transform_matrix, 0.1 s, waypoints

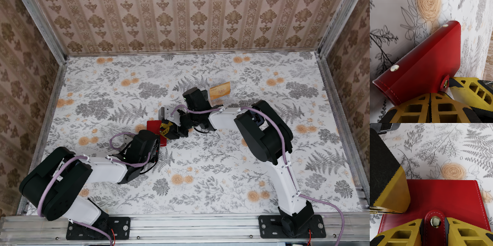R 342 105 31, -5 86 -51, 100 5 -1, 21. L 302 133 34, 76 -22 -62, 60 -16 79, 0. Camera -162 -1 947, 50 3 -86, 0 -100 -3
right matrix: -0.020 0.999 -0.046 0.342 0.509 0.050 0.859 0.105 0.861 -0.007 -0.509 0.031; gripper: 0.021
left matrix: 0.266 0.598 0.756 0.302 0.964 -0.157 -0.215 0.133 -0.010 0.786 -0.618 0.034; gripper: 0.000

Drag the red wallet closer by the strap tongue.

right matrix: -0.020 0.998 -0.059 0.344 0.390 0.062 0.919 0.109 0.920 -0.005 -0.391 0.047; gripper: 0.014
left matrix: 0.268 0.623 0.735 0.297 0.964 -0.172 -0.205 0.138 -0.001 0.763 -0.646 0.026
